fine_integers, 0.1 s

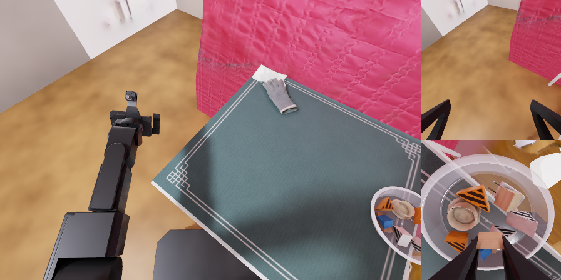R 274 -625 83, 0 0 -100, -100 -8 0, 28. L 612 260 149, 84 8 -54, 1 -99 -14, 99. Base. Camera 218 26 667, 50 -1 -87, -1 -100 1
27442,-62452,8282,-23072,21302,75,2770,61249,26050,14851,-26538,927,-14324,9905,0,0,0

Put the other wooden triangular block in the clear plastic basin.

27208,-62523,8288,-23029,21327,78,1596,61250,26050,14864,-26516,936,-14342,9905,0,0,2
